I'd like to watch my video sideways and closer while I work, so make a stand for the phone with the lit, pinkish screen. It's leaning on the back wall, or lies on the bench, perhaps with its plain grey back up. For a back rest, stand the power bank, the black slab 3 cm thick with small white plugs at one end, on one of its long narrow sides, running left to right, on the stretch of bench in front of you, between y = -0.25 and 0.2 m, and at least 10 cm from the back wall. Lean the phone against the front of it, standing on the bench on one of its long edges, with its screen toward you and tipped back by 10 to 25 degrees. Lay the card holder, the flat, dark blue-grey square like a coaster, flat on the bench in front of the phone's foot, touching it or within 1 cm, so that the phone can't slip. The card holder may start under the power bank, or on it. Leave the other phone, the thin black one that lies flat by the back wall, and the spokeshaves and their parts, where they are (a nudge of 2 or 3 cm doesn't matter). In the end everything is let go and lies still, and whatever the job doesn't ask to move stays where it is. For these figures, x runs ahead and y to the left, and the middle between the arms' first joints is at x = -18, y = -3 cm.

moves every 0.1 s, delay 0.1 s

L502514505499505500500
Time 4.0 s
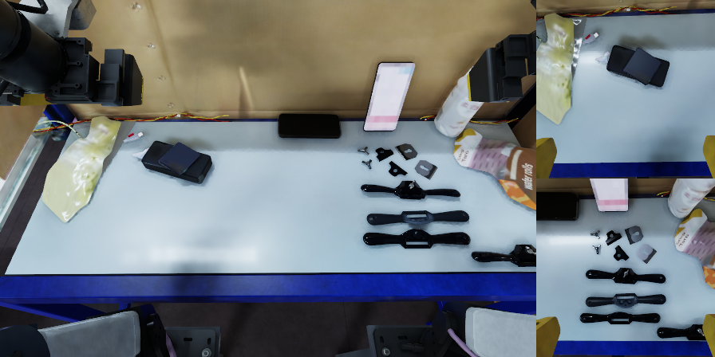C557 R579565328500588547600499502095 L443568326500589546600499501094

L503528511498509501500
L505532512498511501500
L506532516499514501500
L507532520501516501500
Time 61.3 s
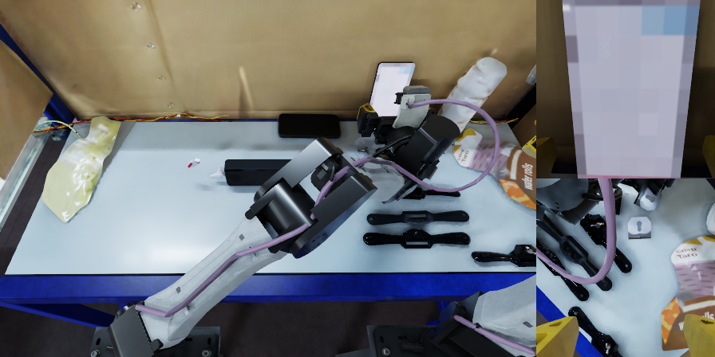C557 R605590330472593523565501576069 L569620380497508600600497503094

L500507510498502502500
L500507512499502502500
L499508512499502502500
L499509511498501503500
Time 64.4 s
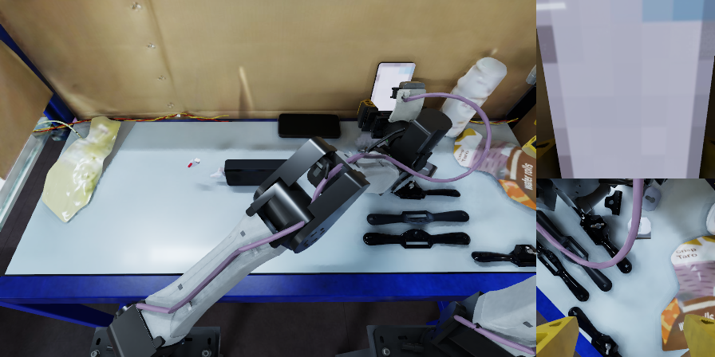C557 R605590330472593523565501576069 L568622385499509600600500501079

L501500500500500500486
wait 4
L500487491
L499475483
L498470480
L493459476500501506490
L488448475501502510490
L484440477503502511490
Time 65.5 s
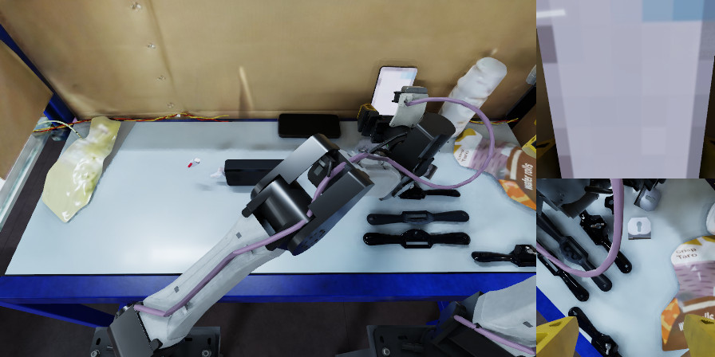C557 R605590330472593523565501576069 L567622380500513599600506500079

L480430481504503513490
L477423484506505513490
L483429489506504508490
L490437494507503502490
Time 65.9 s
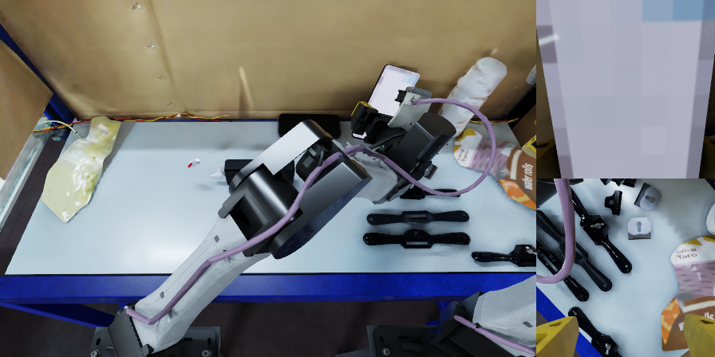C557 R605590330472593523565501576069 L561615373502517599596527494079

L488439492507503504490
L478441486505505511490
L480442487505504508490
L476435486507504509490
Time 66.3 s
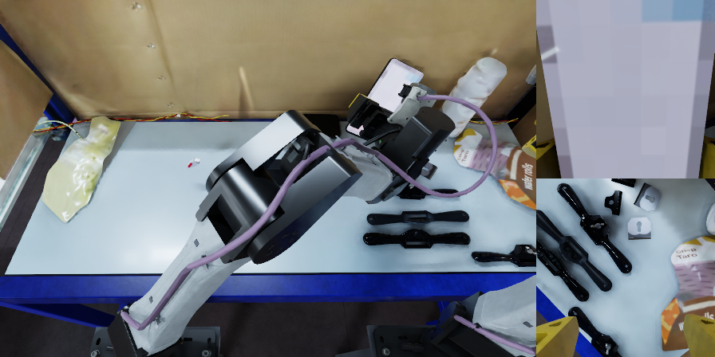C557 R605590330472593523565501576069 L557610369504518598591541488079

L471436485508505510490
L461448479506505515490
L458452479507506516490
L469454487507504509490
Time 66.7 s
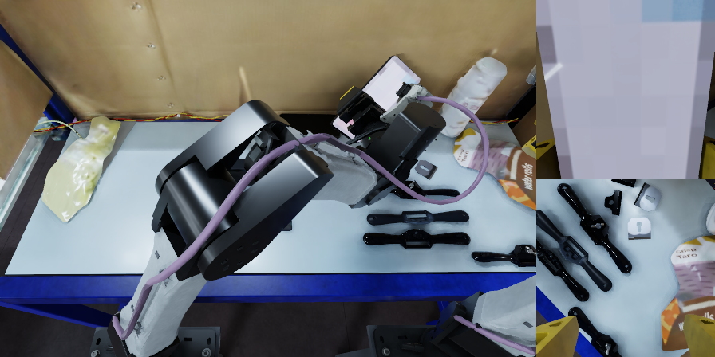C557 R605590330472593523565501576069 L548604363507521598579558482079

R485500500500496502474 L470456486508504509490
R469500500501492505474 L469458485508505509490
R469500499501492505486 L472461485507504507490
R461501499501490507500 L472459487508504506490
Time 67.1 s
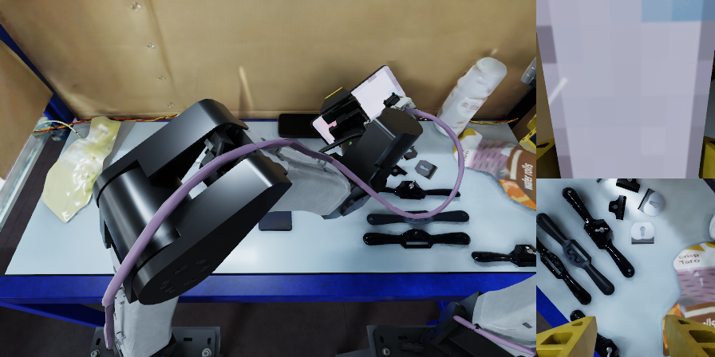C557 R601589330470593523562501578044 L539603357510524597565572476079

R459502499500490508500 L474458488508504506490
R454503498500489509500 L470463485507504508490
R451502498500488509500 L469463485507504508490
R452501498499488509500 L469465484507504509490
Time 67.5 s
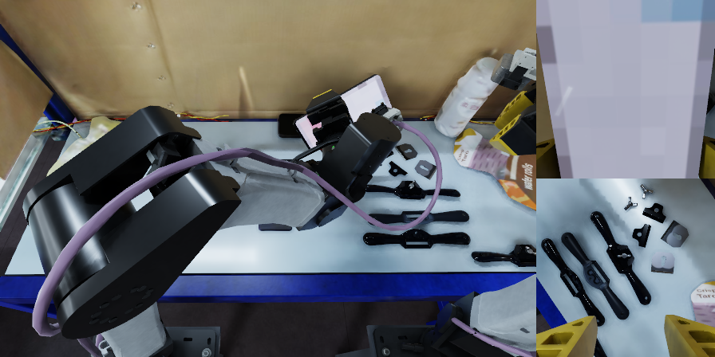C557 R589589331461590520553504585044 L531601352512525596552581473079

R453501498499489509500 L469468484507504510490
R452502498498489510500 L469470484506504510490
R452503496497489510500 L468472484506504511490
R453502497497490510500 L469473484506504511490
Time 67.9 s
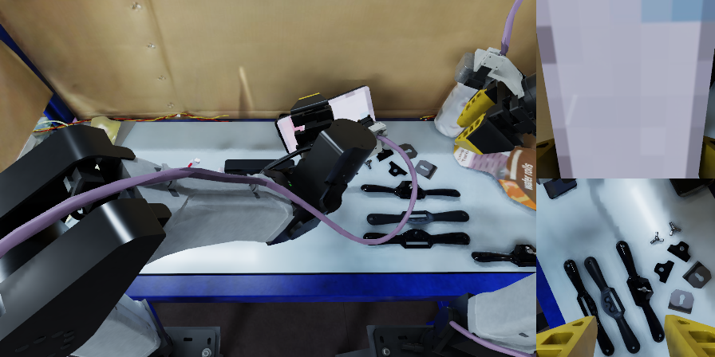C557 R574589331452587514540507592044 L522599346513527595536588470079

R453502497497491510500 L469474484506504511490
R452502497496491510500 L469476484505504512490
R453501498496491510500 L469477484505504512490
R453501498495491510500 L469481483505504512490
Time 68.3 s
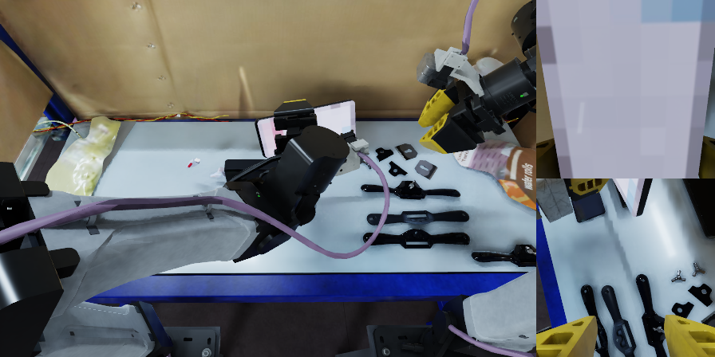C557 R559589331444583506526510596044 L513598341513529595518593469079

R454503499494491510500 L469484483505504512490
R455505500493491509500 L470488484505504513490
R454506502492491509500 L471490484505504513490
R456505503493491509500 L472492485505504512490
